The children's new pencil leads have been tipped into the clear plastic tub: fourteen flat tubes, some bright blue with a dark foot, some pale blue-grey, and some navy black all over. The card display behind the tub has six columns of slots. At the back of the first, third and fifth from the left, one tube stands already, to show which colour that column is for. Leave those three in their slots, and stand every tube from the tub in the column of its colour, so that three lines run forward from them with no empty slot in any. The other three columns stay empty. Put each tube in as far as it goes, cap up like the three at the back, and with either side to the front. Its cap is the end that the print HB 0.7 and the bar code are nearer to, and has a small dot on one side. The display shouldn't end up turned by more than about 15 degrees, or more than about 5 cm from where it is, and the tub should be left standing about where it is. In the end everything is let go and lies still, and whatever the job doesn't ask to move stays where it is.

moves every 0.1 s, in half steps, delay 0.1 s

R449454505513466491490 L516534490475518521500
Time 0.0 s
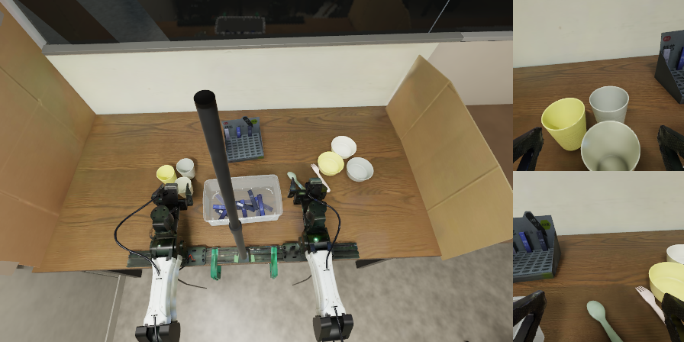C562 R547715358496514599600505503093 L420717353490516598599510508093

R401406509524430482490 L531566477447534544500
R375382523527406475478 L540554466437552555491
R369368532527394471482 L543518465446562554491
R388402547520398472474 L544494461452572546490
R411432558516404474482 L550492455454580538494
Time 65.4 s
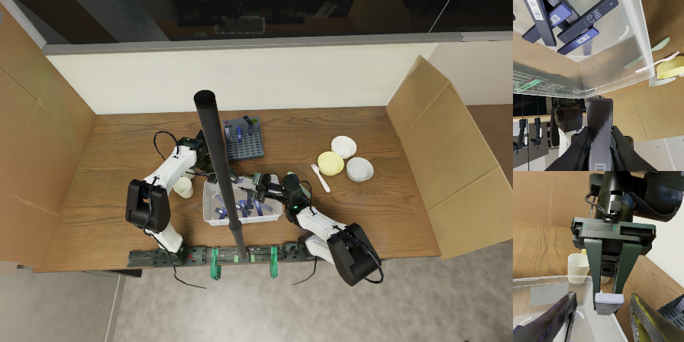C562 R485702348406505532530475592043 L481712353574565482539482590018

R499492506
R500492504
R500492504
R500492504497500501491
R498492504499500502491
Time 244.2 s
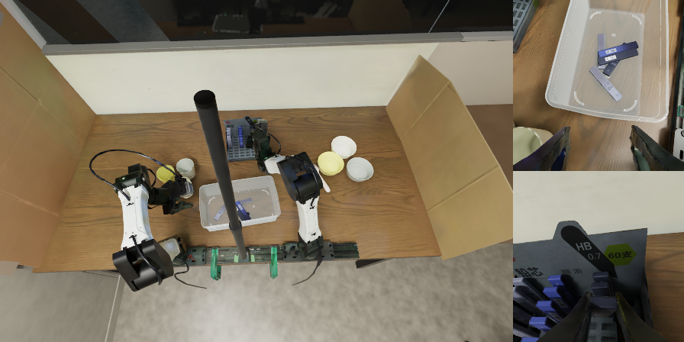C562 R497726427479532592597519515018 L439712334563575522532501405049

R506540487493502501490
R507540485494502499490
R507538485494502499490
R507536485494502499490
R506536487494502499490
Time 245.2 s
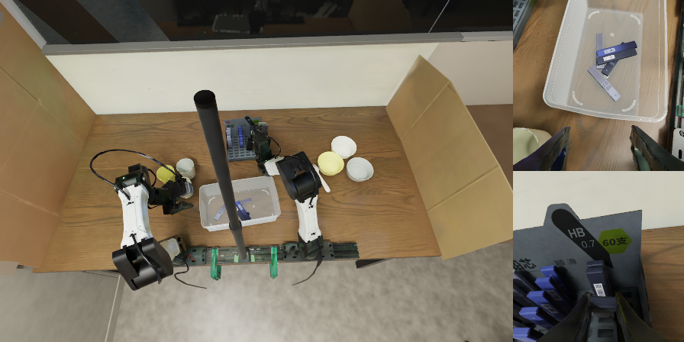C562 R498729426481533592597520513018 L439712334563575521532500405049

R500508496
R500508496
R500508496
R499508497
R499508497
R499508497
R499506497
R499506497
R499506497
R499506497
R499506497
R501506498
R499506497
R499504497
R501504498
R501504498
hold
R500500500498494499490
R502498501498488499490
R503498495498488499490
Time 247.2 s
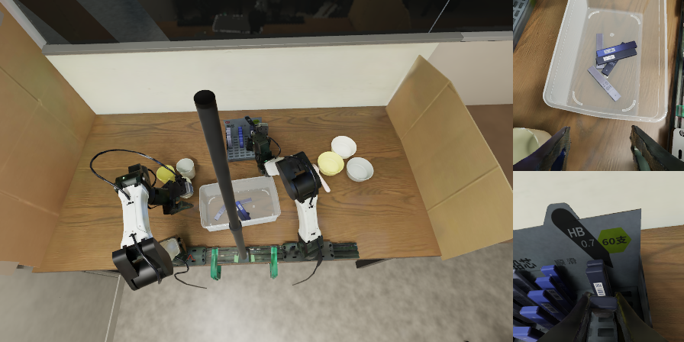C562 R498729425481533592597520513018 L439712334563575521532500405049

R501498489498488499490
R502498492498492499490
R503496495500494500490
R507494503502496496490
R510494511503500493490
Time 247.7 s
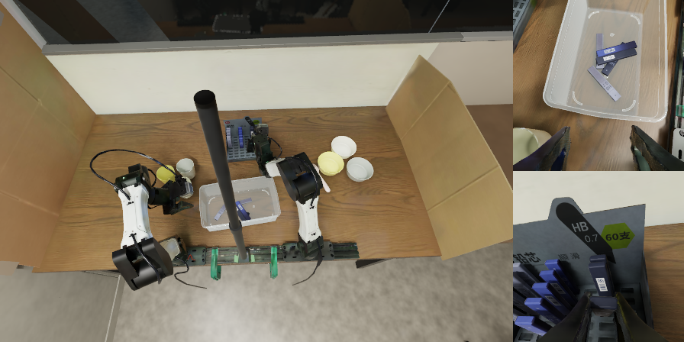C562 R497730424478534591597520516018 L439712334563575521532500405050

R516492512504502486490
R521490512506504483490
R523490513507504479490
R523492513506506478490
R515496509504502482490
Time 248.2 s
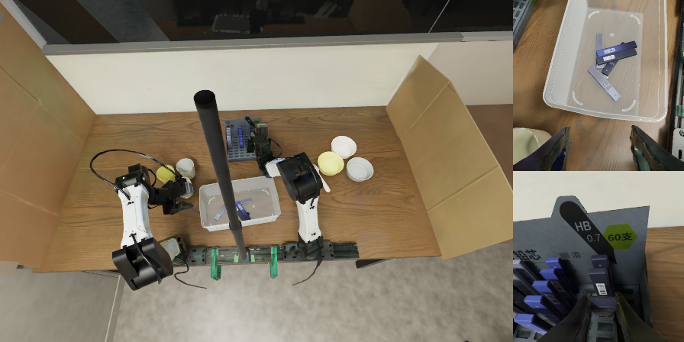C562 R497730423477534591597516518018 L439712334563575521532500405050

R509498509503498488490
R513498510502500490490
R513500510502500490490
R511498510502502492490
R511498510502502492490
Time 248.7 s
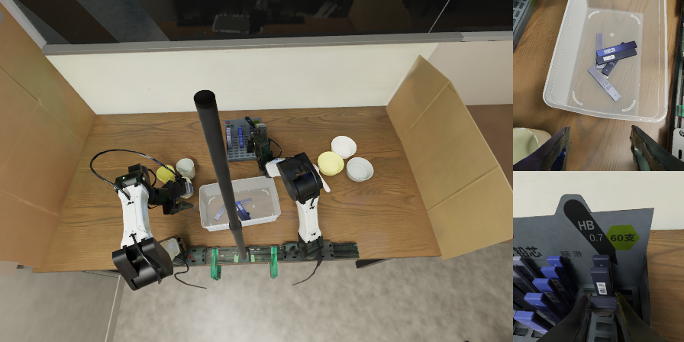C562 R497730423477534591597513520018 L439712334563575521532500405050

R513498510502502492490
R515498511502502492490
R511498510501502494490
R512498508
R512498508
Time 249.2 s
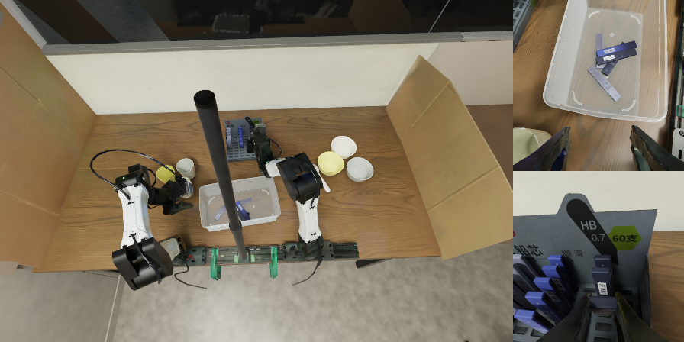C562 R497730423476534591597511521018 L439712334563575521532500405050

R512498508
R512498508
R512498508
R512498508
R512496503503510495490
R512494497505516494490
R522492499507520490490
R536490503507522490490
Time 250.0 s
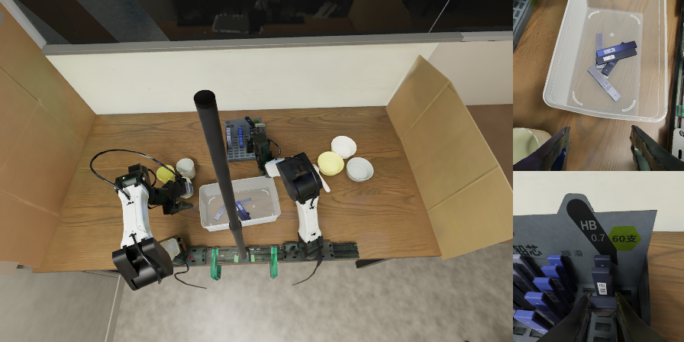C562 R497730423479534592598510519018 L439712334563575521532500405050

R538492504506518492490
R532488506507514494490
R516494503503504497490
R504500500501496498490
hold
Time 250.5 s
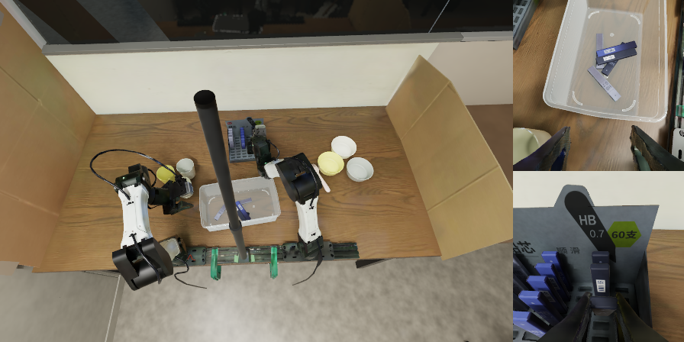C562 R499731423484535592599505516018 L439712334563575521532500405050

R504498502
R506498501
R506498501
R506498501
R508498502
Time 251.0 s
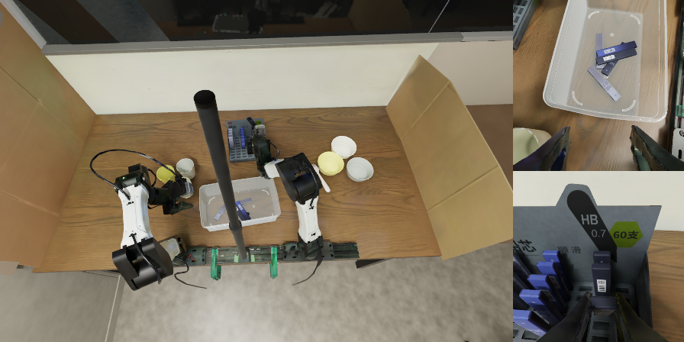C562 R498731423483535592599504517018 L439712334563575521532500405050

R508498502
R506498501
R505498503
R504498502
hold
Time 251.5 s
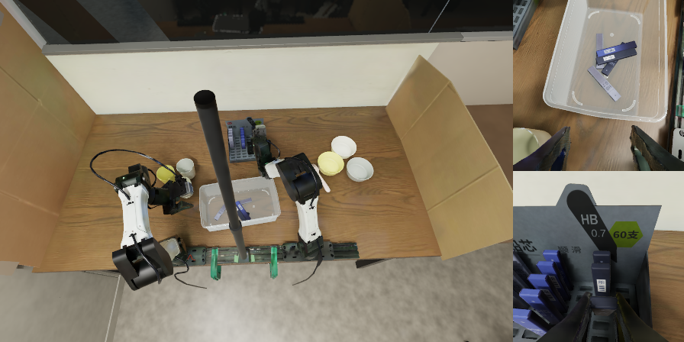C562 R499731423482535592598505518018 L439712334563575521532500405050

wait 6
R504508502496500498490
R505518503493496497490
R502516510487496494490
R496516514480494491490
R494516517475498486490
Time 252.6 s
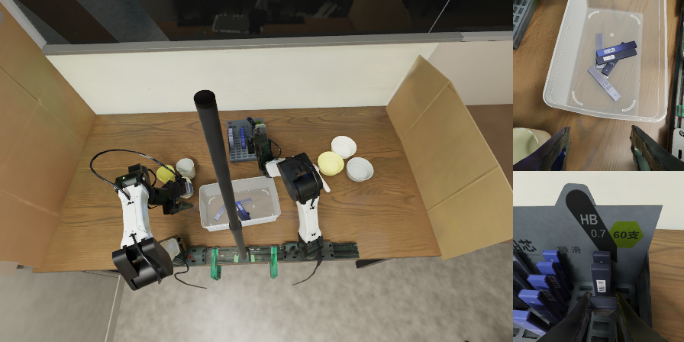C562 R499731423481538590598505519018 L439712334563575521532500405050

R492518516474500486490
R492520516477502487490
R491520514483502490490
R491518514492502494490
R489510515
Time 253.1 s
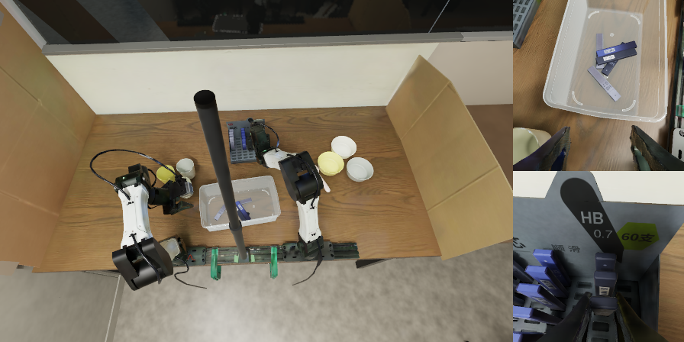C562 R499734425484554582598500519018 L439712334563575521532500405050

R487494518
R486490520
R487492518
R487492518506502501490
R487492518506502501490
